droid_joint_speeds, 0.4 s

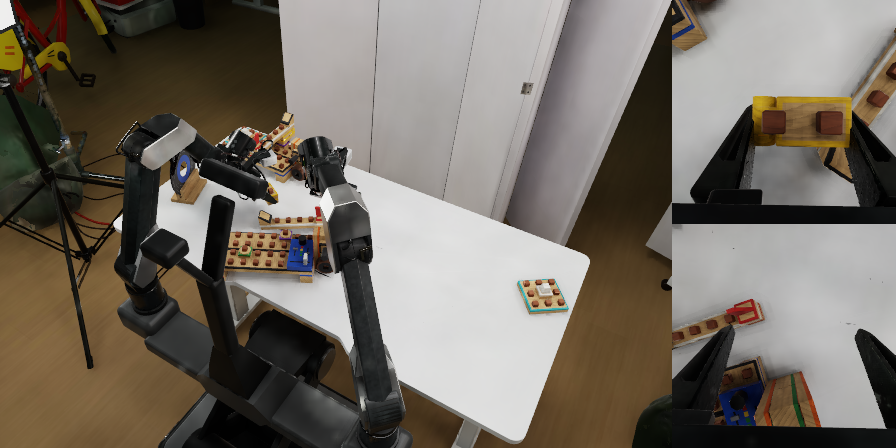R joints 46 134 -127 50 -21 31, 398 2 179, 64 12 -76, 17 -98 -1, 93. L joints -7 113 -55 -3 -13 18, 403 242 75, 55 -30 -78, -48 -88 0, 63. Camera -457 -517 1042, 61 38 -69, 53 -85 0

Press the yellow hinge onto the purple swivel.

[-0.28, 0.02, 0.07, -0.06, 0.00, 0.02, 0.00, -0.27, -0.13, -0.04, 0.23, -0.15, 0.19, 0.77]
